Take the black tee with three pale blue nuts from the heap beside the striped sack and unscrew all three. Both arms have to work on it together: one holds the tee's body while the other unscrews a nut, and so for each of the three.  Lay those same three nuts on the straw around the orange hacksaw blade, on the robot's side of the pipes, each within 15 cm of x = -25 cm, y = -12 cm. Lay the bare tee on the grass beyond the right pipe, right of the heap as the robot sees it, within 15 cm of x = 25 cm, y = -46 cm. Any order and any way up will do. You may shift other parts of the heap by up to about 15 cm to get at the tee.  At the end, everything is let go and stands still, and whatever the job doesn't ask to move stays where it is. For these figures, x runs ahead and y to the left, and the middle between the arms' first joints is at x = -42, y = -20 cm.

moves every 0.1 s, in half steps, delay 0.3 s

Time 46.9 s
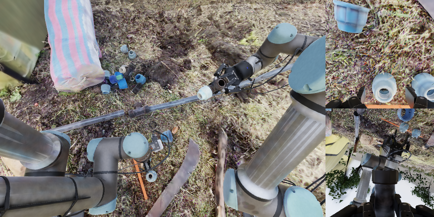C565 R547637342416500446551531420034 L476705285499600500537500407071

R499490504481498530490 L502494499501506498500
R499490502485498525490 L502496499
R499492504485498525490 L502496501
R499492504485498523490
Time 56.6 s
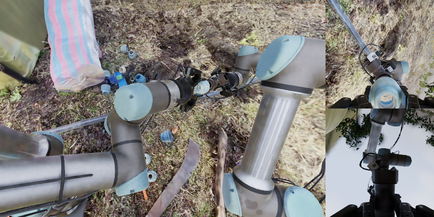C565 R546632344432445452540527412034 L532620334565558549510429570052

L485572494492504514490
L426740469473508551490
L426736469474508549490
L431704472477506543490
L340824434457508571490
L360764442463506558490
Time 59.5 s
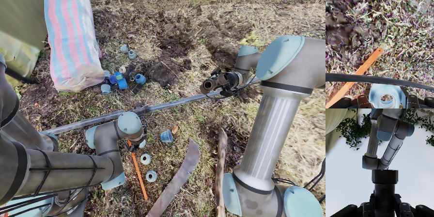C565 R546632344432445452540527412034 L468711305500600500545500589052

L504514501500500500512
L504510501500500500512
L502506501500500500512
L502494501500500500512
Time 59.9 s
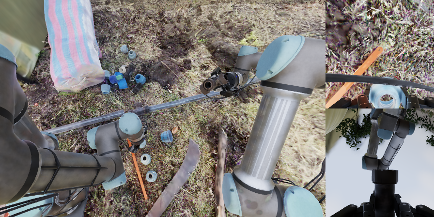C565 R546632344432445452540527412034 L468714305500600500545500589052

L502484501
L502472501
L504462501
L504456501501500498507
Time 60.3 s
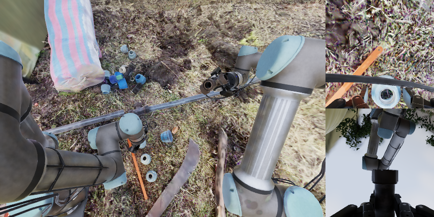C565 R546632344432445452540527412034 L468714305500600499545501589064

L502452501501500498507
L502462501501500498507
L502460501500500500525
L502458501500500500522
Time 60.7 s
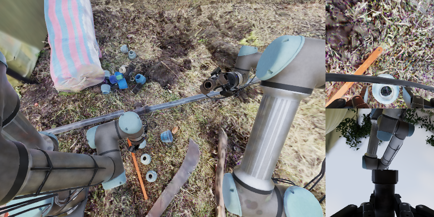C565 R546632344432445452540527412034 L468711305500600499545501589064

L502454501500500500518
L502452501500500500518
L502452501500500500511
L502452501
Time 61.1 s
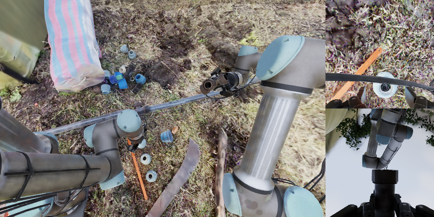C565 R546632344432445452540527412034 L468707305500600499545501589071

L502464501
L502476501
L504486501
L504492501
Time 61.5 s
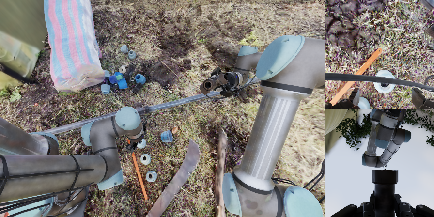C565 R546632344432445452540527412034 L468701305499600499545501589088

L504494501
L502496501
hold
hold
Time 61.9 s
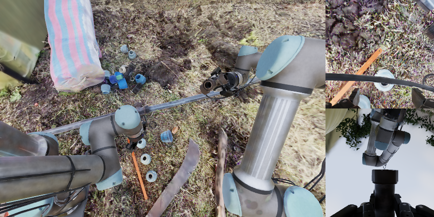C565 R546632344432445452540527412034 L468699305499600499545501589088

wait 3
R500504500502500501490
R501516498509500498490
R501536498521500498490
R502562501537502496490
R505588505552504494490
R508614515565504491490
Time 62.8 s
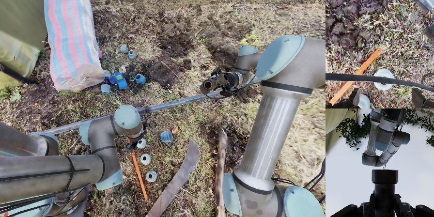C565 R546632344432445452540527412034 L468698305500600499545501589088

R513638529578504489490
R520656547589506488490
R526670570597506486490
R534676595604504484490
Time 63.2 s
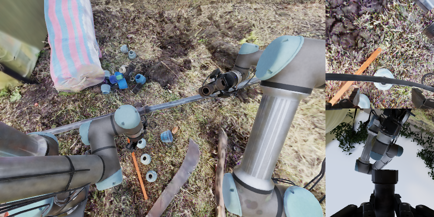C565 R546642344430457443540543419034 L469698305500600499545501589088

R541678622611504483490
R546672646613504482490
R552662668613502482490
R558644687613502482490
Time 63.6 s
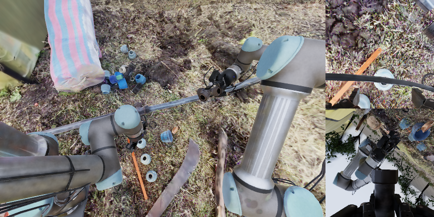C565 R549661351427486433542568440034 L468698305500600499545501589088

R561624696609500483490
R562602700602498483490
R561580696594498483490
R557558682585498485490
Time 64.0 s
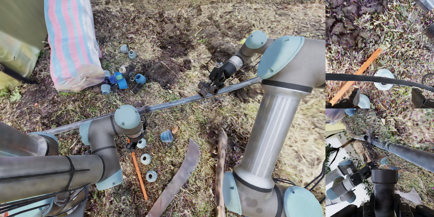C565 R555681369427523436547585477034 L468698305500600499545501589088

R552540662572498487490
R544526633559498490490
R533516598544498492490
R521510564528500495490
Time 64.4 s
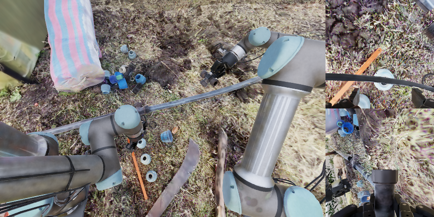C565 R562692392430551451553584511034 L468698305500600499545501589088

R513506537516500496490
R507504521509500498490
R503502511
R502502507
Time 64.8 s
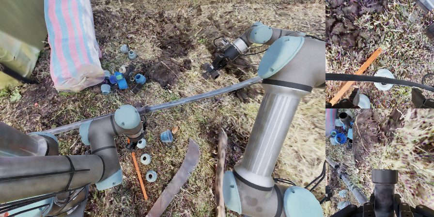C565 R566694405432563462556578528034 L468698305500600499545501589088

hold
hold
R502510501
R500518500
